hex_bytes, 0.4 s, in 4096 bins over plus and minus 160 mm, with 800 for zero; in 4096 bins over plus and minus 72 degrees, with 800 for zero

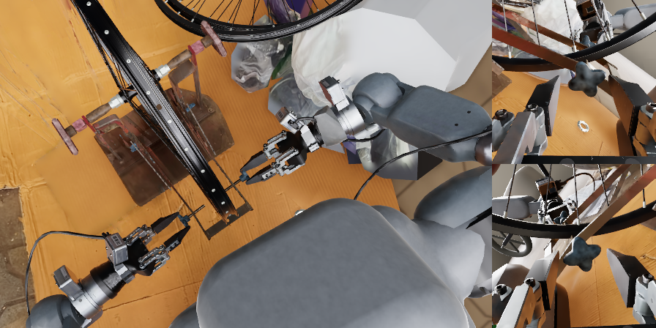R 4 1219 175, -86 14 -50, -24 74 63, 45. L -129 1218 80, 78 4 63, 54 -54 -64, 43. Camera 1428, 0 99 16, 100 0 0

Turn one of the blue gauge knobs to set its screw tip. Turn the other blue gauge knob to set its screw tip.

80580A7FF7FD8022F98D680E7FD7FC7FD7FB2FF8ED
